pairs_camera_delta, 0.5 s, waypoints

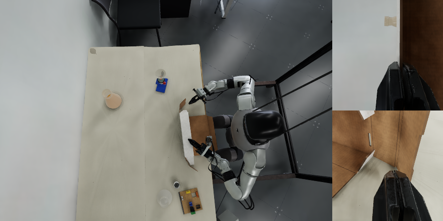R 152 -49 1135, -79 59 14, -55 -80 23, 0. L 132 166 1004, -80 -57 17, 3 25 97, 2. Camera 1143, 0 -25 -97

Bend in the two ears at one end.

R: position x=-9 y=-33 z=+2 rotation rx=-1.2 ry=-4.4 rz=-4.6 | L: position x=-1 y=+1 z=+3 rotation rx=-0.2 ry=+0.8 rz=-0.3 grip=-2
